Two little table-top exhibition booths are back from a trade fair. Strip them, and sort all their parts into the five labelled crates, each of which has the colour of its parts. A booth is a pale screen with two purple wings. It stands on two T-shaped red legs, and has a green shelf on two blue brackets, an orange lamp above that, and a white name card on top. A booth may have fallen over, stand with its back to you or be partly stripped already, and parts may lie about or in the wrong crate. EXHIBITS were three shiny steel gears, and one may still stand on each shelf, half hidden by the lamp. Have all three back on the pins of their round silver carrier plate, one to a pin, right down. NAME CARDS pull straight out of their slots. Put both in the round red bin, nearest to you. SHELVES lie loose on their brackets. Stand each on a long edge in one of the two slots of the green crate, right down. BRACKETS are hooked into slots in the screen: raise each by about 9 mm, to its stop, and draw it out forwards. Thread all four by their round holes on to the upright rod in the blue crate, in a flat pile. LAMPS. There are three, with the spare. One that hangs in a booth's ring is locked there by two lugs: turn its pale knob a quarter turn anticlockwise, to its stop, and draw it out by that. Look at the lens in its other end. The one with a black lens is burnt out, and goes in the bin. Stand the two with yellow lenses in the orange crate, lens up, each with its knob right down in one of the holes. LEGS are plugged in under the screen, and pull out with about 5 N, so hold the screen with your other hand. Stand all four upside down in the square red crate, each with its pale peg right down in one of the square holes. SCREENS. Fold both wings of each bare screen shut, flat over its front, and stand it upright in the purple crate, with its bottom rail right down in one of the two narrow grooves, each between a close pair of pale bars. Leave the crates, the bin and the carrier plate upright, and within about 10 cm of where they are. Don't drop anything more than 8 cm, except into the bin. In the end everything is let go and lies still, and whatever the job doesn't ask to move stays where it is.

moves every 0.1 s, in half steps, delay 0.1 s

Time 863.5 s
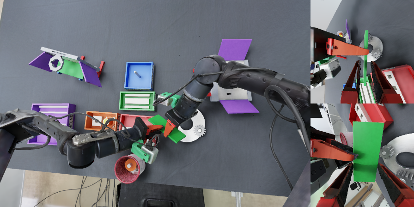C577 R487641248453561436550578537053 L480642251571568520466557426022

L514506500
L507502497
L504498498498502499478
L504498498498502499478
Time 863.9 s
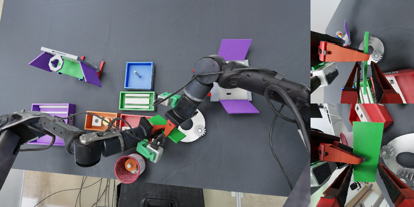C577 R487641248453561436550578537053 L481643251571568520466557426007

L503498499499500497491
L501498498499500497495
L501498498498502499495
L501498498498502499495
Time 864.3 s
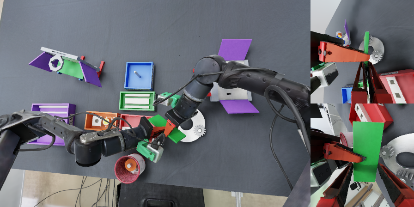C577 R487641248453561436550578537053 L481643251571568519466557426005

hold
hold
hold
hold
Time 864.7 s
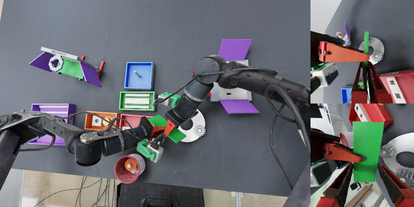C577 R487641248453561436551578537053 L481643251571567519466557425006

R500500500502500501516
R500500500500500500516
R500500500501502498510
L496502502
